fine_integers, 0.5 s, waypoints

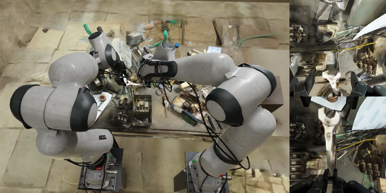R 432 63 184, 0 33 -94, 100 0 -1, 13. L 432 180 225, -3 -30 -95, 100 -6 -1, 69. Camera -197 24 1115, 50 3 -86, 5 -100 -1
43182,6316,18405,-20388,-20358,-3399,1257,43239,18026,22540,21201,20063,-3402,6860

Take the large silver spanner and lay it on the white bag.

43204,6306,18408,-20399,-20349,-3398,41,42985,16212,19938,20845,20029,-3408,6818
